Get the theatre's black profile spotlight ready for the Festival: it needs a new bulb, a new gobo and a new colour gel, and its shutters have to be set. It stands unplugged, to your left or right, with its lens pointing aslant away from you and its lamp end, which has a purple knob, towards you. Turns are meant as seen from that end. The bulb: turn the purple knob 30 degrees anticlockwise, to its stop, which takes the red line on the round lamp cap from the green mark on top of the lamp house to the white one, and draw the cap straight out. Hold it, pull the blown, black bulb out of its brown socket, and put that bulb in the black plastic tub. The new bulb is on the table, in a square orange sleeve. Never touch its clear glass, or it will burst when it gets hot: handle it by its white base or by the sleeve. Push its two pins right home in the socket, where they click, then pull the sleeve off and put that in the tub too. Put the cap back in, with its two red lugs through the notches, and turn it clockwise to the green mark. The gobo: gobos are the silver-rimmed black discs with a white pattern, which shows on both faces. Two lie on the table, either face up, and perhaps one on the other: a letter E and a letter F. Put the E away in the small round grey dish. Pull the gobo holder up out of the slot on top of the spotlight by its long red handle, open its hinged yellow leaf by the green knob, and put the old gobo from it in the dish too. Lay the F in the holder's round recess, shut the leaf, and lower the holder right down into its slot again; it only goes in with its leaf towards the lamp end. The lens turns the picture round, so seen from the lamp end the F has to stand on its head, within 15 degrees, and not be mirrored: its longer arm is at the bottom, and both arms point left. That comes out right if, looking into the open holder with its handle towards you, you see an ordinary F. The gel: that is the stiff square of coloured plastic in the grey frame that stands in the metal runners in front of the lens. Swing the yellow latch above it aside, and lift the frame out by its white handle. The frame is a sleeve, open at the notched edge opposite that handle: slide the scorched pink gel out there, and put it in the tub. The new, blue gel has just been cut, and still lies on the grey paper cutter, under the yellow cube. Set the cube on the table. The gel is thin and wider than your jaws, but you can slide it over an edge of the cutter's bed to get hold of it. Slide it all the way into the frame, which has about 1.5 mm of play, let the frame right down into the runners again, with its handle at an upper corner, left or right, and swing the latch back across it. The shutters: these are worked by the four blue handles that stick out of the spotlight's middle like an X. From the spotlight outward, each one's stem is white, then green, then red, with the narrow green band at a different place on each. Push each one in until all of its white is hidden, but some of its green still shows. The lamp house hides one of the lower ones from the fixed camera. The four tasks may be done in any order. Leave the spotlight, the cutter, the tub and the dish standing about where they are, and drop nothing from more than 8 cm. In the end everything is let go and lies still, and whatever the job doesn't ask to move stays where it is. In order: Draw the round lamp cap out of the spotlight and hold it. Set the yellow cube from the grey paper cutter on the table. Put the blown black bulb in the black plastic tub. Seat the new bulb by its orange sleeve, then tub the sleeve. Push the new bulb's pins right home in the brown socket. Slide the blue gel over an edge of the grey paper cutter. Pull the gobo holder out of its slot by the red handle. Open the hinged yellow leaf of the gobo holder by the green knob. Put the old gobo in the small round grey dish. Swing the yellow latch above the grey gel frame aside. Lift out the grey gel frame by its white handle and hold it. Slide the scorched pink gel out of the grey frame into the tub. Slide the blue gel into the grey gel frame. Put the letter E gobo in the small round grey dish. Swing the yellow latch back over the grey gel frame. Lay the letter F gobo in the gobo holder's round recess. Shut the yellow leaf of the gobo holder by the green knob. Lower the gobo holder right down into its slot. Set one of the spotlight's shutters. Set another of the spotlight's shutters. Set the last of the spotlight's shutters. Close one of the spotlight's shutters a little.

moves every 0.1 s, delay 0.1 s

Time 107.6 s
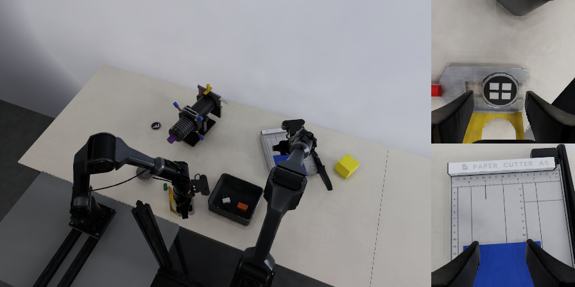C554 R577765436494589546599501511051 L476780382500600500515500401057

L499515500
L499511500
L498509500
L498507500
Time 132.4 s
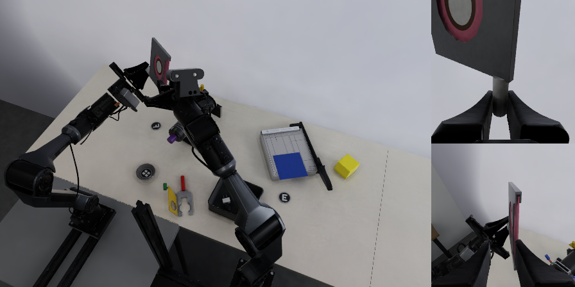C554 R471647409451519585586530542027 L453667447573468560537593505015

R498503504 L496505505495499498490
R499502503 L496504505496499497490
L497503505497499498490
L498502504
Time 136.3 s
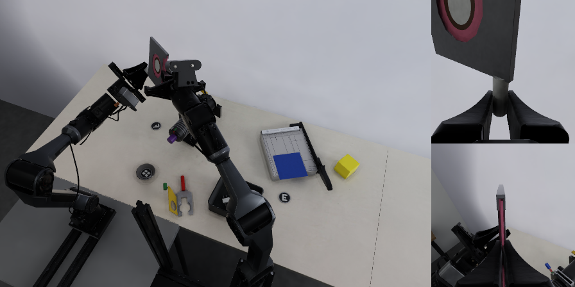C554 R469651421451518586586530542002 L452668448572469562539592502015

hold
hold
hold
hold
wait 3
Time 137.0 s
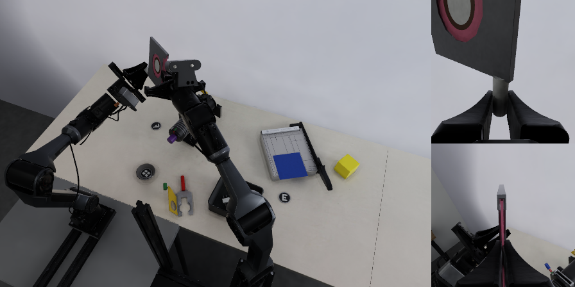C554 R469651421451518585586529542002 L452668448572469562539592502015

R501499498
R503500498
R505499494
R507499491
R511498485
R513497480
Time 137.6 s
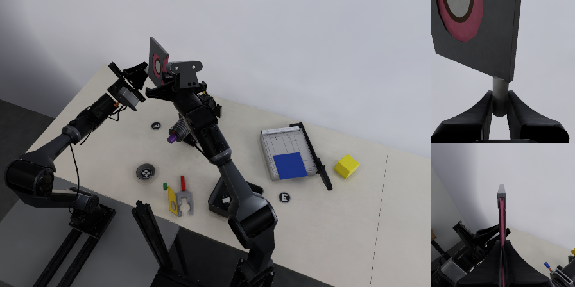C554 R470651419451518585585529543002 L452668448572469562538592502015

R515496475
R517495472
R518495471
R518496470
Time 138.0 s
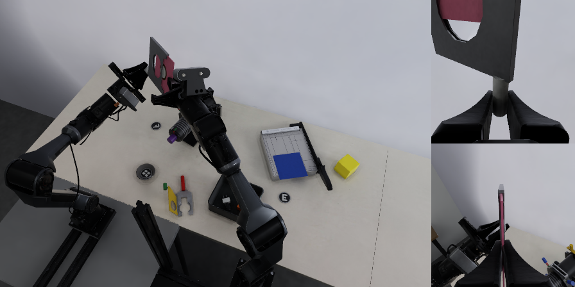C554 R475649412451518585585530543002 L452668448572469562538592502015

R518496470
R518496470
R519496470
R519497470
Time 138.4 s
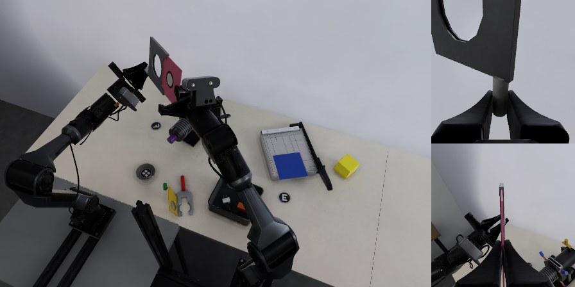C554 R481647402451517585585530543002 L452668448572469562538592502015

R516498475
R513499480
R508501489
R504503495
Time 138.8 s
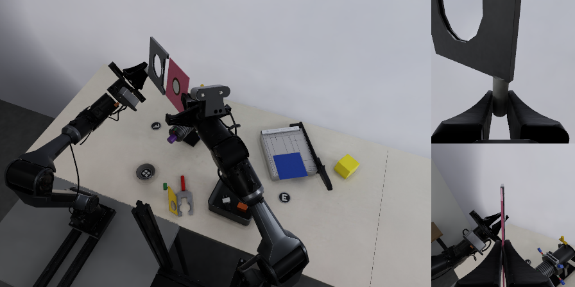C554 R485644394450516585585530544002 L452668448572469562538592502015

R502504499
R501504500
R501504500
R502504500
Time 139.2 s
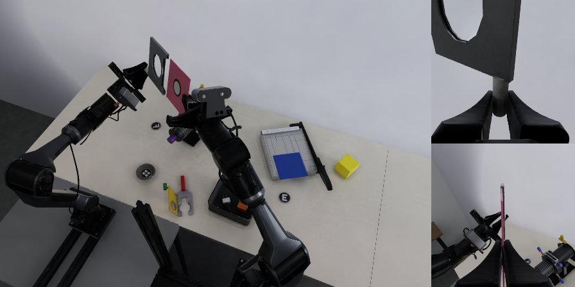C554 R486645393451516585585530543002 L452668448572469562538592502015

R502503501
hold
hold
hold
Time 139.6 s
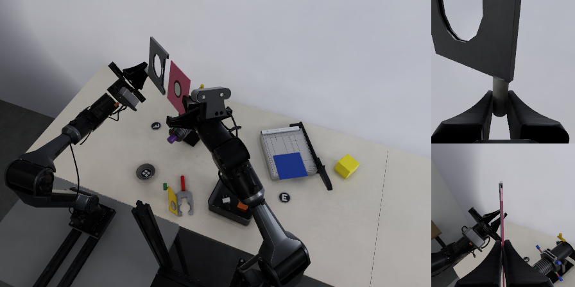C554 R486646393451518585585530543002 L452668448572469562538592502015

hold
R505514499498502494499
R510529498497503489499
R519555496495504479499
R524573495494504472499
R528584494494503466499
